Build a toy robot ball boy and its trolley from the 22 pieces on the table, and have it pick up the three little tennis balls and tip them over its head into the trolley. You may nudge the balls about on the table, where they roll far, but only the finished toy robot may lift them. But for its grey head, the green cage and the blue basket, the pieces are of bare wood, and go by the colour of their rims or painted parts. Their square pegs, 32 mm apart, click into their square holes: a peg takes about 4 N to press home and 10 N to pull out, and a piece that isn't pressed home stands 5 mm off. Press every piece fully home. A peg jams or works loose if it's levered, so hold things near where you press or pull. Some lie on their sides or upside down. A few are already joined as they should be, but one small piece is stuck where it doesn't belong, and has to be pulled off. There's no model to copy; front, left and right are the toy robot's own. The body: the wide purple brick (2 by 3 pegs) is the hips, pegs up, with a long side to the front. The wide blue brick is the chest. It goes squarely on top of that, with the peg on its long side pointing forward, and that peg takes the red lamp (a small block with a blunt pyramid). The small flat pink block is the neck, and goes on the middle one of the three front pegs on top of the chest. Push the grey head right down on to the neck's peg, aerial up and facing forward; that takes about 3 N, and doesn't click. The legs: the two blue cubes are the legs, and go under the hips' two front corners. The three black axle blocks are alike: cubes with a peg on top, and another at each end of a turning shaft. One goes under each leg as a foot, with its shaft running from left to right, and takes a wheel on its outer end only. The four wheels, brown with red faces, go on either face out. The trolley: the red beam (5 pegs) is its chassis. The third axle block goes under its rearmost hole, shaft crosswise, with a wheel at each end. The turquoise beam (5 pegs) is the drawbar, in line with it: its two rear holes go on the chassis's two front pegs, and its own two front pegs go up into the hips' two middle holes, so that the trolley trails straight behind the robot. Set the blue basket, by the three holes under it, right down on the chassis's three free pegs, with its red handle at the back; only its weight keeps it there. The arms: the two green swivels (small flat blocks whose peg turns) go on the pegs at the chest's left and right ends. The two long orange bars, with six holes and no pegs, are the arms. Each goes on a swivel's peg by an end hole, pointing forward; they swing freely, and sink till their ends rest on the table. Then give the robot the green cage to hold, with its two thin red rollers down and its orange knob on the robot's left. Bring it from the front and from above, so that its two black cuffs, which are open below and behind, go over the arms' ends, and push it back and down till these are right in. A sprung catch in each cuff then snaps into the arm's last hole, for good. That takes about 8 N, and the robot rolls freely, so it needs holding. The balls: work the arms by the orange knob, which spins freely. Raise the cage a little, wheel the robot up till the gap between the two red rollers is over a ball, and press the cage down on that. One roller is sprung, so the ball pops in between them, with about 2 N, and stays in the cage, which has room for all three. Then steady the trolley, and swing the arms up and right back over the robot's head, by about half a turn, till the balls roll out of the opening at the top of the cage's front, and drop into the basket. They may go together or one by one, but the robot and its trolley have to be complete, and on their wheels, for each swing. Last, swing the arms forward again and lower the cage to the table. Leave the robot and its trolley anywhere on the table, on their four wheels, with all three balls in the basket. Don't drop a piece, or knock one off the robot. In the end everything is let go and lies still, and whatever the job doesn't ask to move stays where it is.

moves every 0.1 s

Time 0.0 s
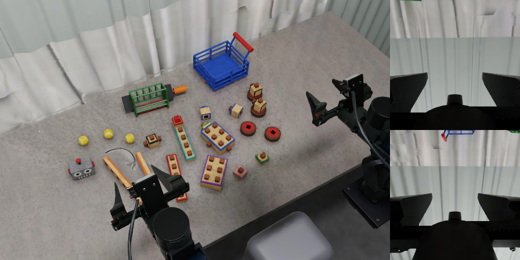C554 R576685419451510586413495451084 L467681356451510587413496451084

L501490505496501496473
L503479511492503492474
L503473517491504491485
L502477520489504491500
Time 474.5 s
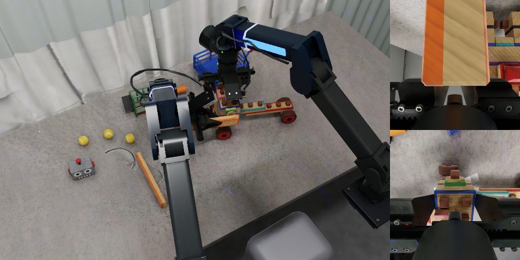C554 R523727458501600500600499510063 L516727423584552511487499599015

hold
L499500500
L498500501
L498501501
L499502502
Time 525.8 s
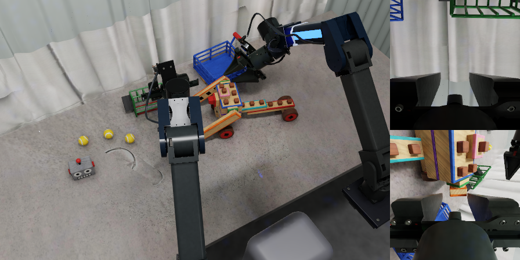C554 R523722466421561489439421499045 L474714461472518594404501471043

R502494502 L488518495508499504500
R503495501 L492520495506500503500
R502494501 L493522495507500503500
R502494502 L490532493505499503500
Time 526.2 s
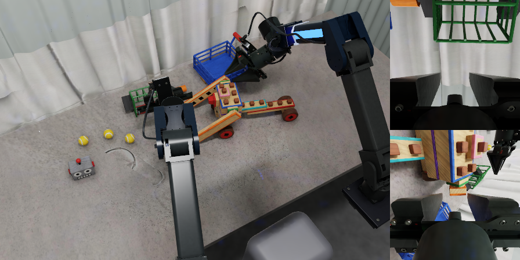C554 R524722466421561489439421498045 L470724459469509595405500469043

R502495501 L494520495503500503500
R502495502 L497512496504500503500
R502495502 L497511497505501503500
R502495502 L496519494503500502500
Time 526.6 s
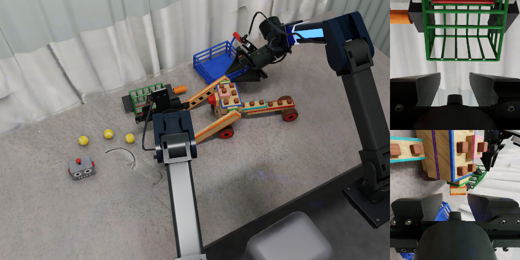C554 R525721466421561489439421499045 L467731457467504594406499467043

R502495502 L496517495
R502495501 L498511497502501501500
R502495502 L498507500
R501495502 L498507502501501502500
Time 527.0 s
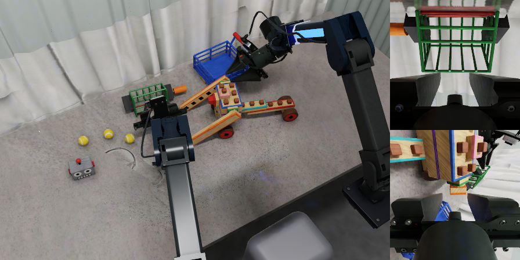C554 R525721466421561489439421499045 L465735457466502594406499466043

R501495501 L498507503
R501495501 L499508503
R502496501 L498508503
R502498501 L499508503500501501500
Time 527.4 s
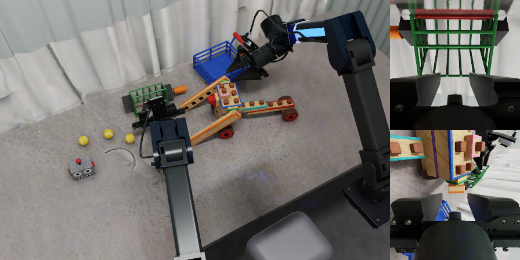C554 R525720467421560490440420498045 L464737458466500594406498466043

L501507501
L502505500
L502502500
L502502500
L502502500
L502502500
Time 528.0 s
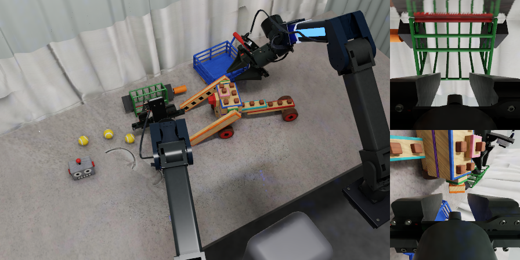C554 R526720467421560490440420498045 L464738458466500594406498466043

L502502500
L501502499
L501502499
hold
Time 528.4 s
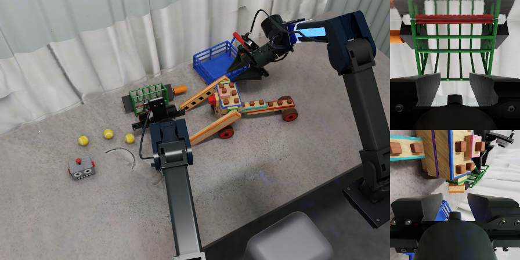C554 R525720467421560490440420498045 L464738458467500594406497467043

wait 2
L498500506
L496500512
L496501510
L496502508
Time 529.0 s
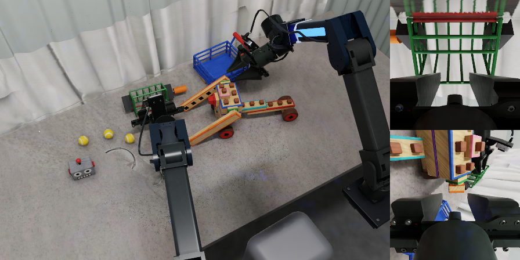C554 R525720467421560490440420498045 L463738461467500594406497467043

L497502508
L497501508
L497501507
L498501504
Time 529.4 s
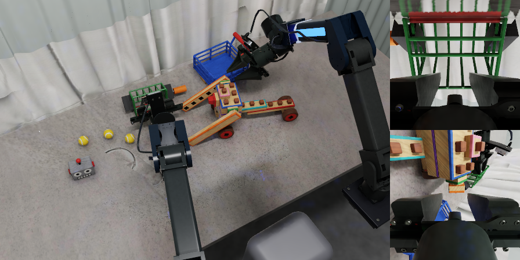C554 R526720467421560490440420498045 L462738464467500594406497467043

L498501505
L497500506
L497500505
L498501503
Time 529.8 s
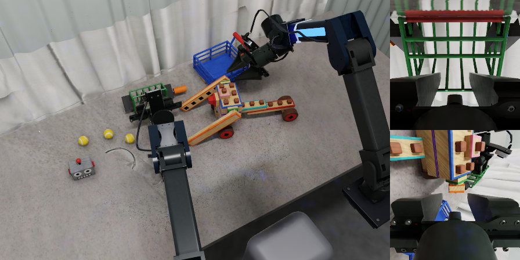C554 R526720467421560490440420498045 L461738466467500594406497467043

hold
L500501500499500500460
L500500500500500500460
L500499501500500500472
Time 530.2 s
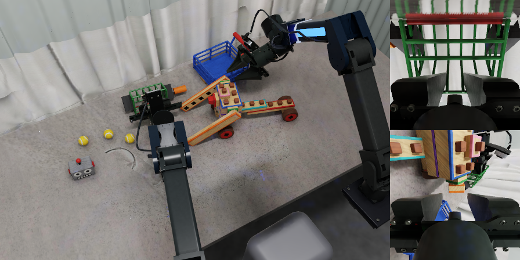C554 R526720467421560490440420498045 L461739466467501594406497467026

L500499501500500500474
L500499500500500500474
L500499500500500500474
hold
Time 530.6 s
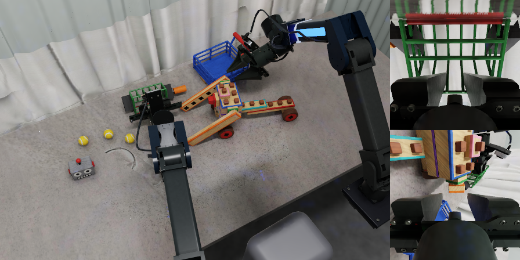C554 R526720467421560490440420498045 L461739466467501594406497467026

hold
hold
hold
hold
hold
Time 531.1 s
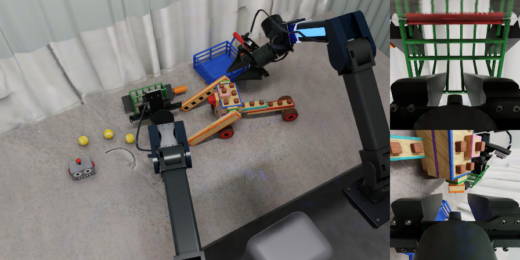C554 R526720467421560490440420498045 L461739466467501594406497467026

hold
L499488501499500500490
L499476502
L497468504495500500490
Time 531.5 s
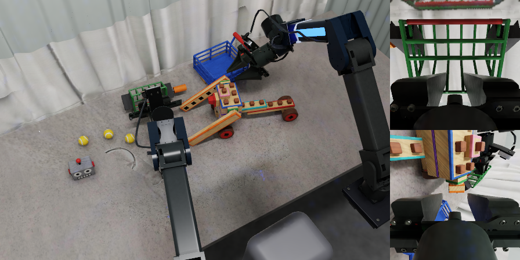C554 R526720467421560490440420498045 L461735466467505594406496467026

L495467504492501500490
L494475501487502499490
L494483498484502498490
L495488493481503498490
